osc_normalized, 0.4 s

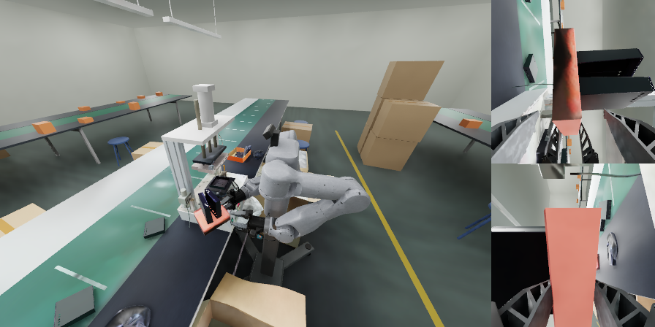R 270 157 210, 48 88 -1, 0 -1 -100, 30. L 181 202 216, 100 8 1, -1 -3 100, 66. Camera -40 693 857, 26 -81 -52, -95 -30 0

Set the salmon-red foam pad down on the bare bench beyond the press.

[0.009, 0.025, -0.001, -0.001, 0.000, 0.010, 0.55, 0.000, -0.030, -0.001, -0.028, 0.004, 0.033, -0.60]
